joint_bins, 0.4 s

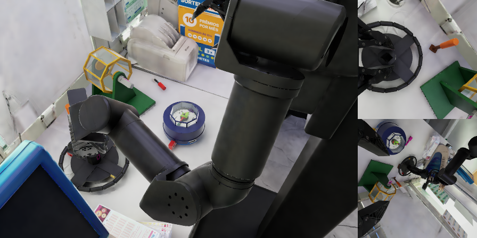R joints 2 -94 52 -121 6 -31 -19, 268 -159 285, 46 84 -29, 72 -17 67, 103. L joints -7 27 -18 -104 -26 60 -55, 439 245 70, 31 -24 -92, -72 -69 -6, 40. Camera -21 596 847, 27 -58 -77, -90 -43 0

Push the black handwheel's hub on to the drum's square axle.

128 128 128 128 128 128 128 255 128 129 129 128 129 126 128 69
